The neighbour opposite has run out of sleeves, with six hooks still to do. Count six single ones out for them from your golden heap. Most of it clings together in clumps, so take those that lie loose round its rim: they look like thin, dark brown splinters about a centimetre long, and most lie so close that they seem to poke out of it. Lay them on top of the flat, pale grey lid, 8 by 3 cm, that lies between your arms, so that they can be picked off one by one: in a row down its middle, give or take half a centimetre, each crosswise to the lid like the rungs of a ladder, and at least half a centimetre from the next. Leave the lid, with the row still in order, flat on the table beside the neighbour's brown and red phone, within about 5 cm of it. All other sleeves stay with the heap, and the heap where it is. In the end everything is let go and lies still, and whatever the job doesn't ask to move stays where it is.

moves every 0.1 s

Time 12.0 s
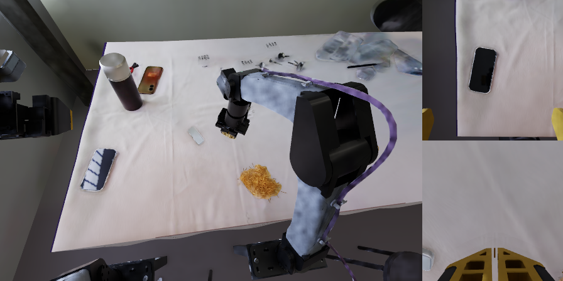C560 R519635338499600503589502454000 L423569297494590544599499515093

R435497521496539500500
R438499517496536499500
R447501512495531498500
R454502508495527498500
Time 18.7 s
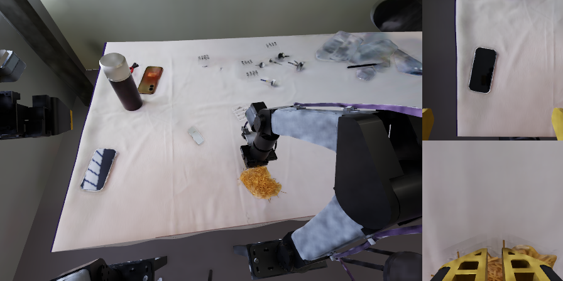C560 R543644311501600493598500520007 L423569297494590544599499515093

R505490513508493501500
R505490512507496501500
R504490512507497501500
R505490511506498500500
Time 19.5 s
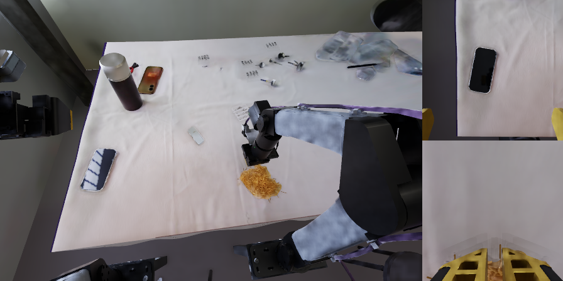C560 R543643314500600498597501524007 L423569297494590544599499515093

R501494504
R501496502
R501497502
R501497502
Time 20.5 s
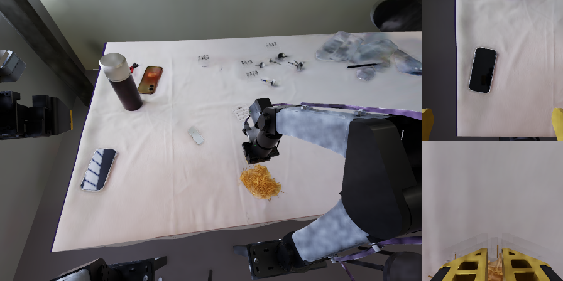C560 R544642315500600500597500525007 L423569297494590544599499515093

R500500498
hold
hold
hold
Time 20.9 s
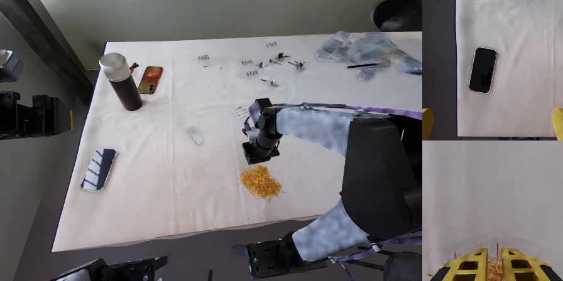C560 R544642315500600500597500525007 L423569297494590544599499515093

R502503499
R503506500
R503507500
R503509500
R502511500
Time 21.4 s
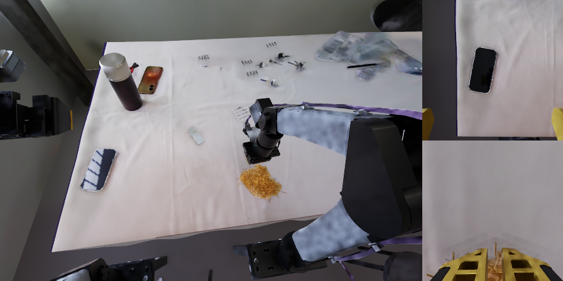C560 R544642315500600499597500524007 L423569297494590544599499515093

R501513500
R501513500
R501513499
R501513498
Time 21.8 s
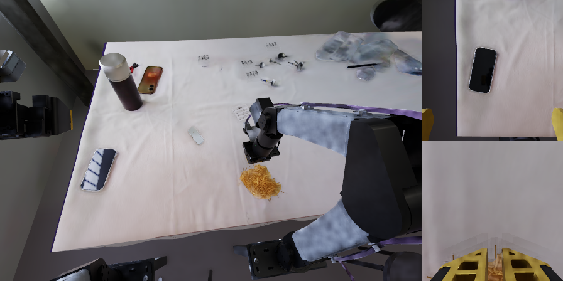C560 R544642316500600501597500524007 L423569297494590544599499515093

R501513497
R502512496
R502510495
R501505498
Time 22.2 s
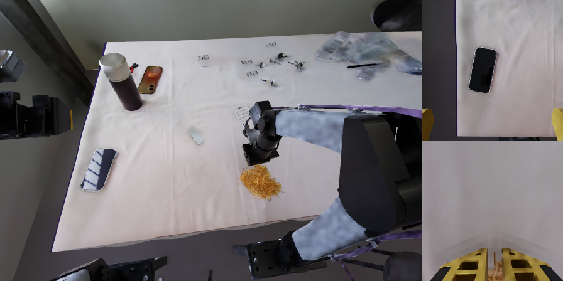C560 R544644315500600500597500524007 L423569297494590544599499515093

hold
hold
hold
R500501500500500500493
R500501500500500500493
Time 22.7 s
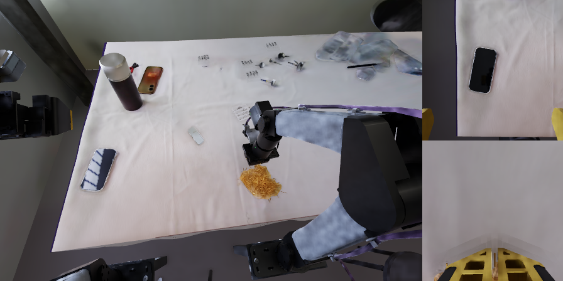C560 R545644315500600500597500524000 L423569297494590544599499515093

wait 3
R499495499
R499488499
R499481499
R499474499
R492469504500503501500
R485464512502505501500
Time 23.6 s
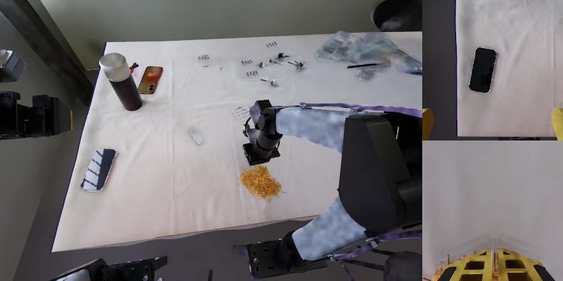C560 R544642315501600498597500524001 L423569297494590544599499515093

R466464523503518501500
R449467528502529501500
R436477532499542501500
R434487530497551501500
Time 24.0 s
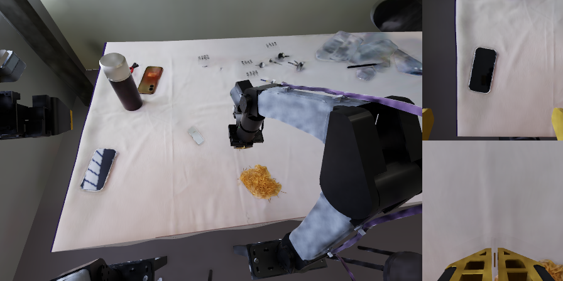C560 R531635325499600504600501507001 L423569297494590544599499515093

R437492527495558500500
R438492526496561500500
R441493525496559500500
R444496522496556500500
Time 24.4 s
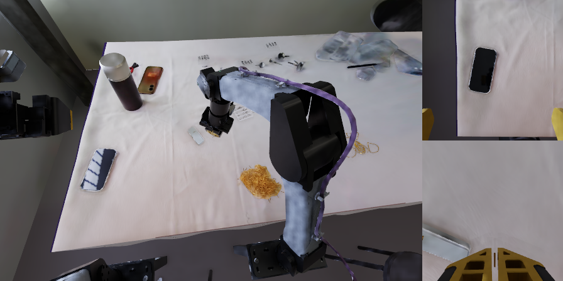C560 R507636340498600504588503453001 L423569297494590544599499515093

R453499516495549500500
R458502512495543499500
R469504505494532498500
R476506501494523498500
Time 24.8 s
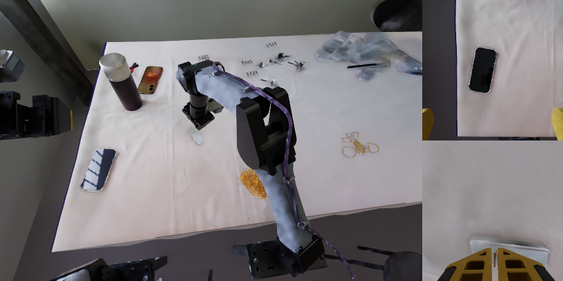C560 R492639348498600504565505424001 L423569297494590544599499515093

R488505493494515498500
R495503489495509498500
R498498488495506498500
R497496489496504499500
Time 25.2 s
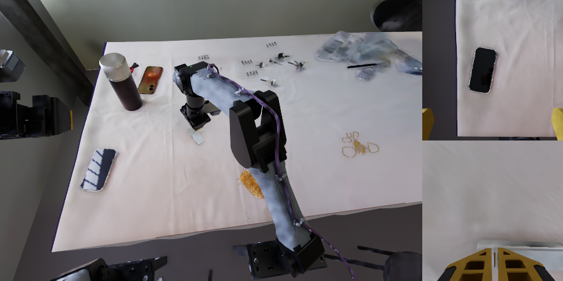C560 R491641348499600503559503419001 L423569297494590544599499515093

R497496489496503499500
R497496490497502499500
R497496490497502499500
R497496490497502499500
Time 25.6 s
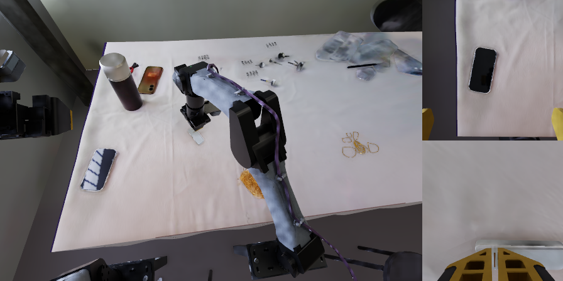C560 R491641348499600502558502418001 L423569297494590544599499515093

R497496491497501499500
R498496494
R498496498
hold
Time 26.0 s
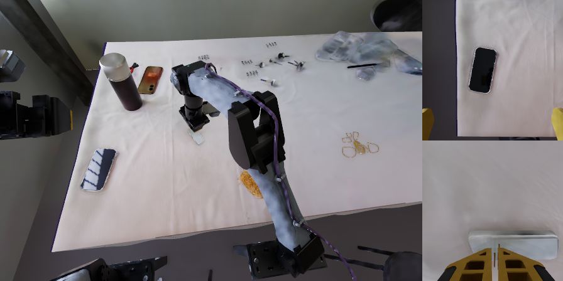C560 R490640346500600500557500418001 L423569297494590544599499515093

hold
hold
R500502500
hold
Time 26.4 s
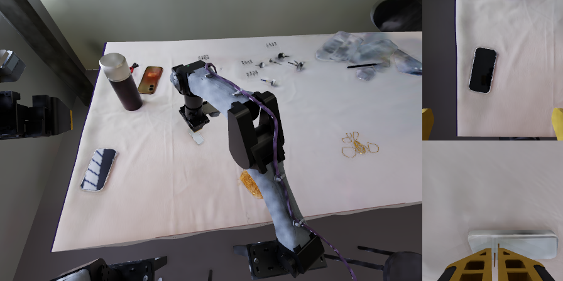C560 R490640346501600500557499418001 L423569297494590544599499515093

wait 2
R501502501
R501504501
R501506501
R501508501
R501509501
R501510501
R501510501
R501509501
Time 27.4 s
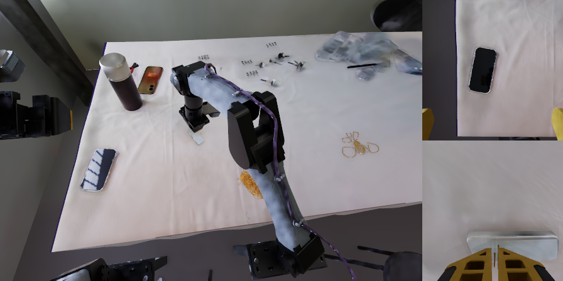C560 R490640346501600500557499418001 L423569297494590544599499515093

R501508501
R501508501
R501506501
R501503502
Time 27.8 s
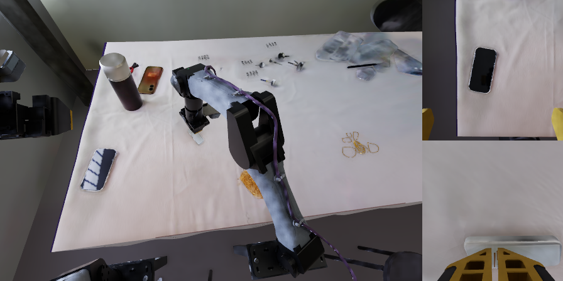C560 R490642345501600499557499418001 L423569297494590544599499515093

R501502502
R500502501
hold
R499496502501500501500
R499491502502500501500
R498487503503500502500
R498482504504500503500
R498482506504500502500
R497483507503500502500
R496485509502500501500
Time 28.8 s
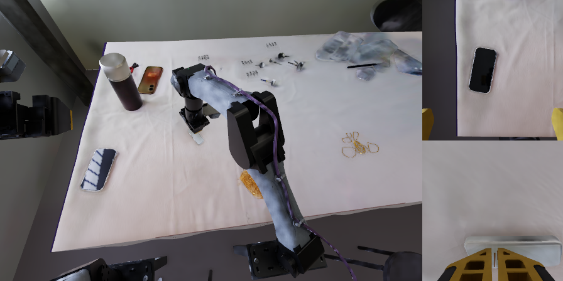C560 R490642346500600500557500418001 L423569297494590544599499515093

R495488511501500501500
R497494506
R502501498496500497500
R505500494495500497500
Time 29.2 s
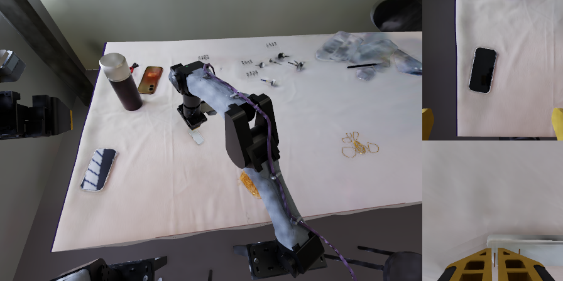C560 R488642349499600502557502418001 L423569297494590544599499515093

R504496496497500498500
R504492496
R503492495
R503492495
R503492496
R504492496
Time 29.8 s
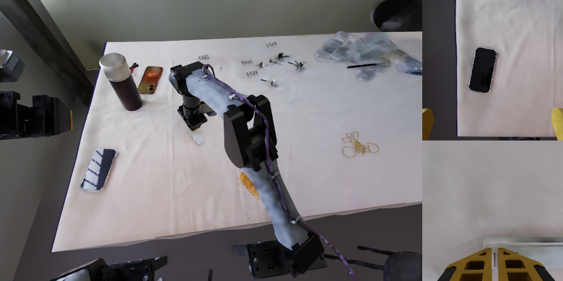C560 R488642348500600500557500418001 L423569297494590544599499515093

R502493498
R501495499
R500496501
R499496502
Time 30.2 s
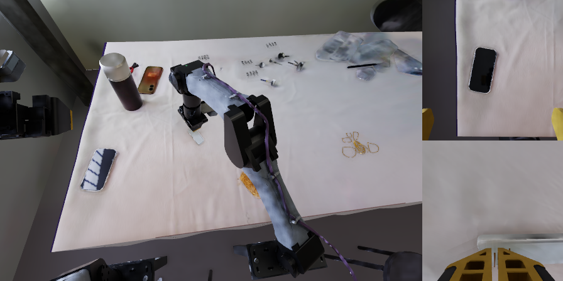C560 R489641348501600499557498418001 L423569297494590544599499515093

R499497502
R499498502
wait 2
R500500501
R501501501500498500500
R501503501
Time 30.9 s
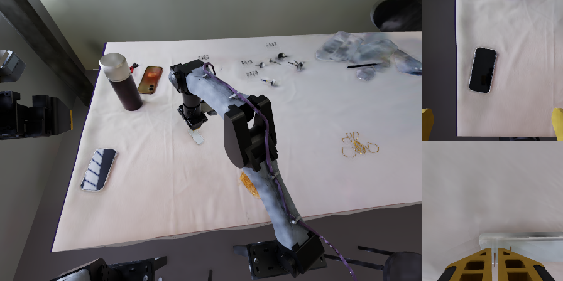C560 R489641348501600499557499418001 L423569297494590544599499515093

R501505500
R501506500
R501507500
R501507501
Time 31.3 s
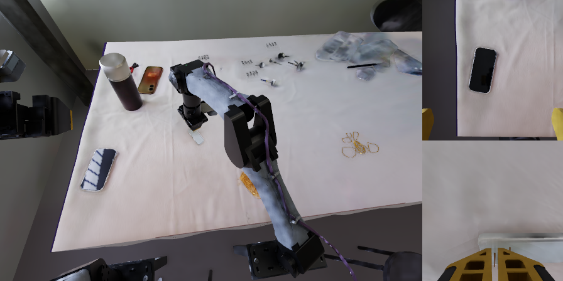C560 R489641348501600499558499418001 L423569297494590544599499515093

R500506501
R500506501
R500506501
R500506501
R500504501
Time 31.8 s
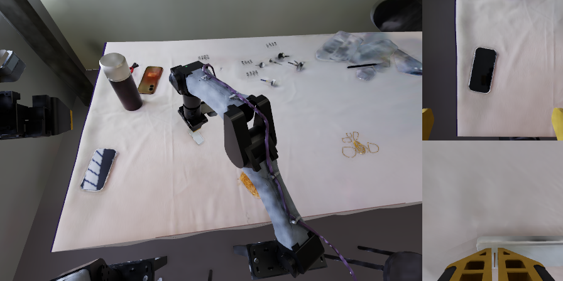C560 R489642347501600499558498419001 L423569297494590544599499515093

R500502502
hold
hold
hold
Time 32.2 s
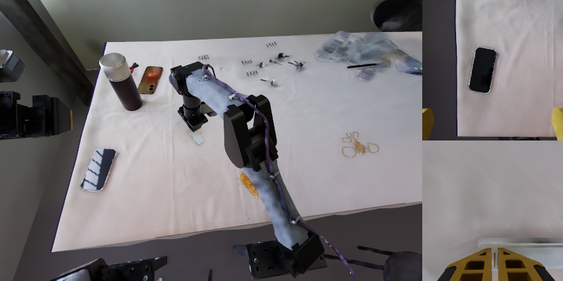C560 R489643348501600499559499419001 L423569297494590544599499515093

hold
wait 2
R500500499500501500514
R500499499500501500508
R499493500502500501500
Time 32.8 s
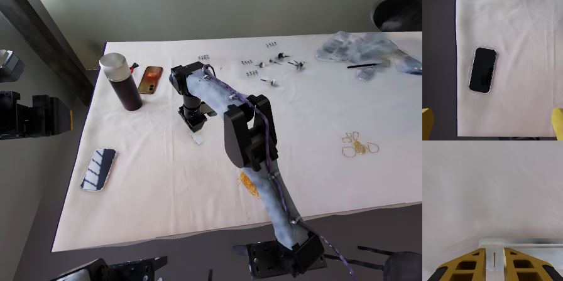C560 R489643348500600499559499419009 L423569297494590544599499515093

R498487501503500502500
R498478503504501503500
R496470504506501504500
R502466499505500503500
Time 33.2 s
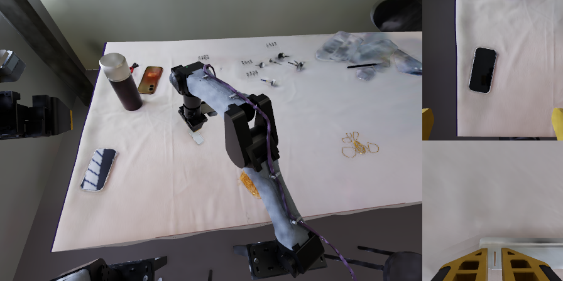C560 R489642348500600500559500419007 L423569297494590544599499515093

R508463493505499503500
R524466480504491503500
R536471470503484503500
R545476463504476503500
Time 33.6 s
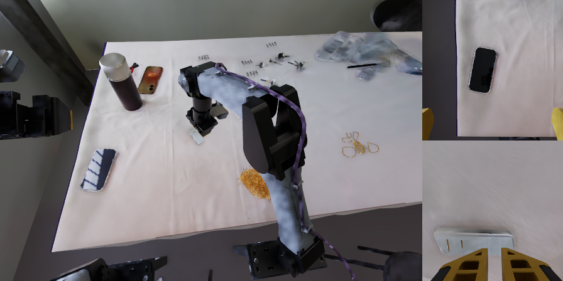C560 R500636338501600497565497424007 L423569297494590544599499515093

R545479465505470504500
R545484464506464504500
R544488464506461504500
R545491463505459503500
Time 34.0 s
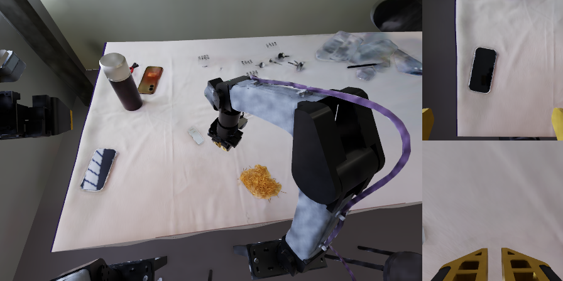C560 R518634322501600496585497447007 L423569297494590544599499515093

R546493463505457503500
R546495463505456503500
R547497461505456502500
R547499461505456502500
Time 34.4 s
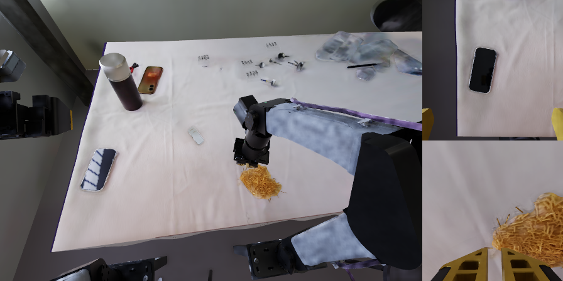C560 R536634306500600496598499482007 L423569297494590544599499515093

R548501461505457501500
R546503464505460501500
R544505465504462500500
R539507471504466500500
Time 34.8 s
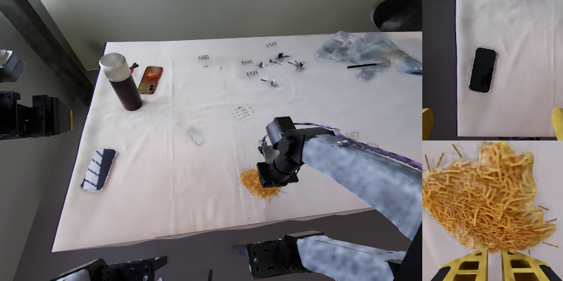C560 R552636292499600496599501515007 L423569297494590544599499515093

R535509474504470500500
R527510482504477500500
R521510487504483499500
R512508496504488499500
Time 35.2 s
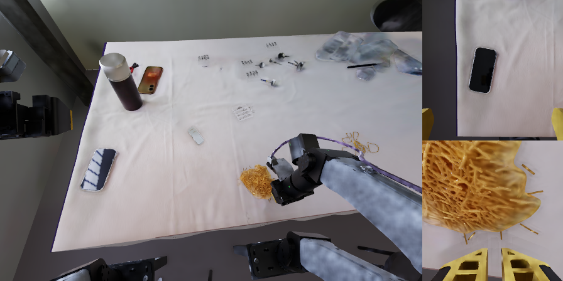C560 R561641284499600496595503532007 L423569297494590544599499515093

R507506501504492498500
R504502505504494498500
R503500506504497498500
R503499505503498498500
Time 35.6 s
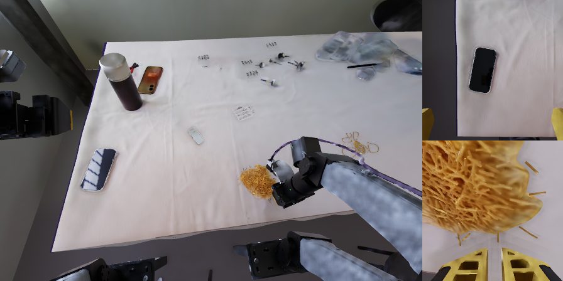C560 R562642284499600498593502536007 L423569297494590544599499515093

R503499504
R503498503
R502498502
R502498502
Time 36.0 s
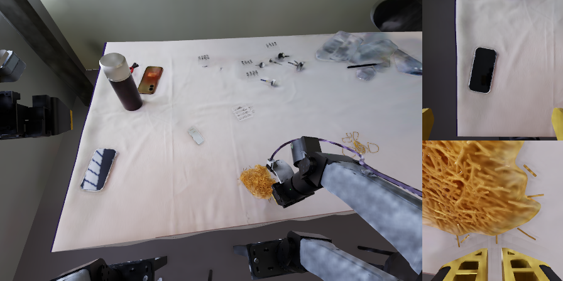C560 R562642284499600499593501537007 L423569297494590544599499515093

R502499502
R502499501
hold
hold
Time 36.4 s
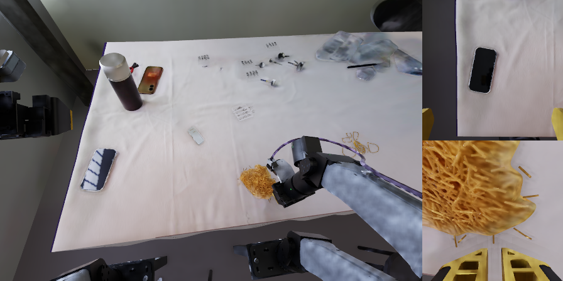C560 R563641284500600500593500537007 L423569297494590544599499515093

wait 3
R500503499
R500506498
R500507498
R500507499
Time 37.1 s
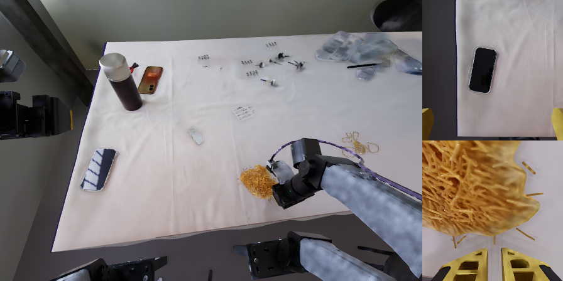C560 R563643284500600500593500537007 L423569297494590544599499515093

R500506501
R500507501
R500506501
R500505500
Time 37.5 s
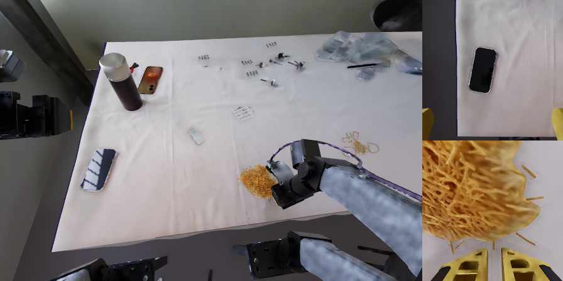C560 R563644284500600501593499537007 L423569297494590544599499515093

R500504499
R500503499
R500503498
R499503498
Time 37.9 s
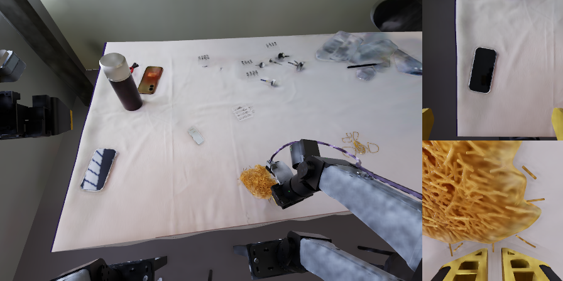C560 R563644284500600501593499537007 L423569297494590544599499515093

R499501499
hold
hold
R500501499499500501493
R500501499499500501493
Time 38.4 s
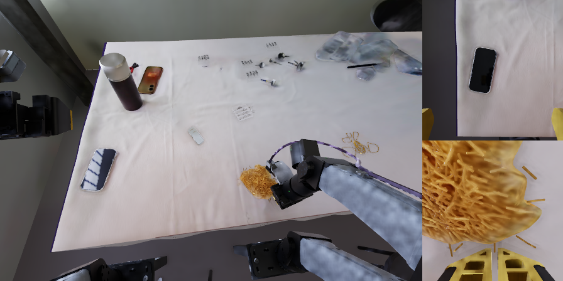C560 R563644284500600501593500537000 L423569297494590544599499515093

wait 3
R500494499
R500487500
R500481500
R500474501
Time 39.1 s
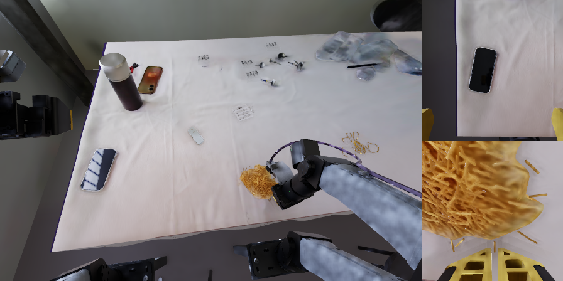C560 R563643283500600499593501537001 L423569297494590544599499515093

R493471509501502500500
R486470514502503500500
R468474526501513500500
R454476536500523500500
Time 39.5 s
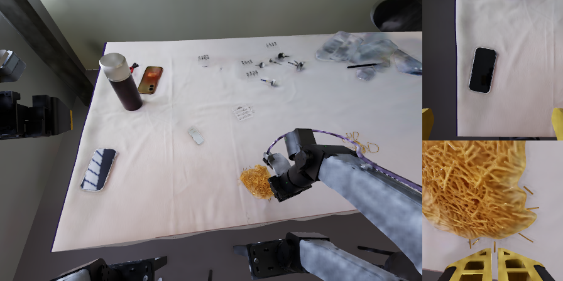C560 R557637289500600500593500536001 L423569297494590544599499515093

R444481544499534501500
R441484548500543500500
R440487548501550500500
R439488549501553501500
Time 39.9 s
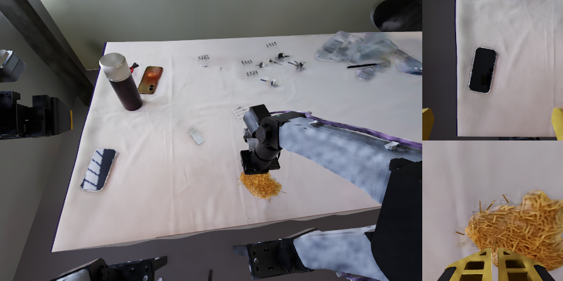C560 R537635305500600499600500505001 L423569297494590544599499515093

R440490549501554501500
R440491548500554501500
R440493546499553500500
R440494543498552500500
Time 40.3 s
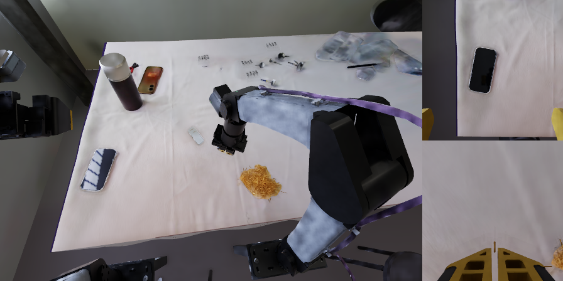C560 R516635323499600502592501460001 L423569297494590544599499515093

R443496539498548500500
R448498534497544500500
R456500527496537499500
R461502522496532499500
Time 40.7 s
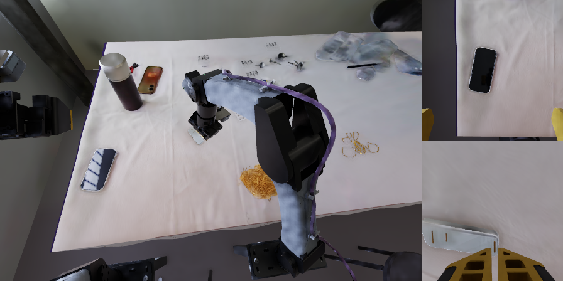C560 R498637338498600504570504429001 L423569297494590544599499515093

R471504513495523498500
R478505507495516498500
R488504499495510497500
R494503495495507498500
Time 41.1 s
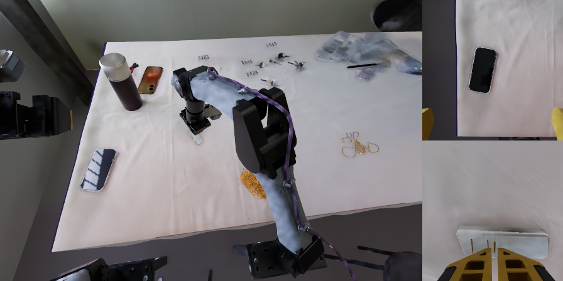C560 R491640343498600503559503419001 L423569297494590544599499515093

R498499492496504498500
R498497493497503498500
R497496494497502499500
R497496494497502499500
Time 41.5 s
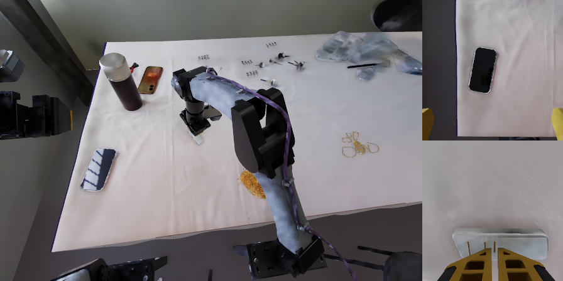C560 R491641343499600502558502418001 L423569297494590544599499515093

R497496494497502499500
R497496494497502499500
R498497494
R499498495
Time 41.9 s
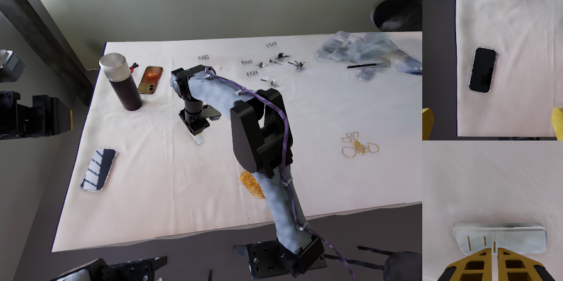C560 R490640342500600500557500418001 L423569297494590544599499515093

R500500496
hold
hold
hold
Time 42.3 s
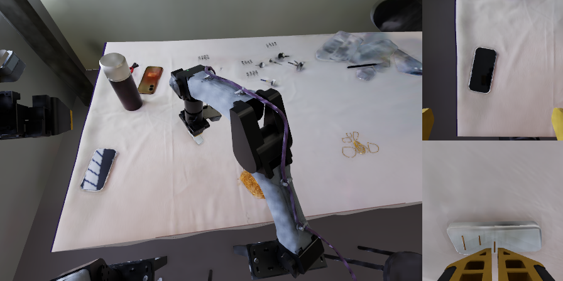C560 R491640341501600499556499417001 L423569297494590544599499515093

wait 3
R498502501
R496504500501499500500
R497506500
R497506500
R498507501
